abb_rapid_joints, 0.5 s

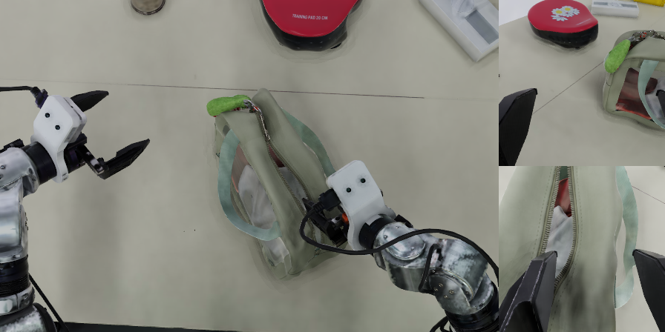R joints -46 -47 5 -25 90 79 -26, 311 -74 156, 59 50 -63, 63 -77 -3, 50. L joints -43 55 8 8 -29 45 -60, 374 195 211, 65 -68 -35, -71 -70 3, 83. Camera 86 10 953, 30 2 -95, 7 -100 0
T_ROB_R: MoveAbsJ [-45.7,-46.8,5.1,-24.7,90.5,79.3,-25.6], vmax, fine, tool0;
T_ROB_R: g_MoveTo 50.4;
T_ROB_L: MoveAbsJ [-42.6,55.3,8.2,8.4,-29.3,45.1,-60.3], vmax, fine, tool0;
T_ROB_L: g_MoveTo 83.4;

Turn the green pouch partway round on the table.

T_ROB_R: MoveAbsJ [-43.9,-46.6,14.1,-22.8,77.0,68.9,-18.4], vmax, fine, tool0;
T_ROB_R: g_MoveTo 8.4;
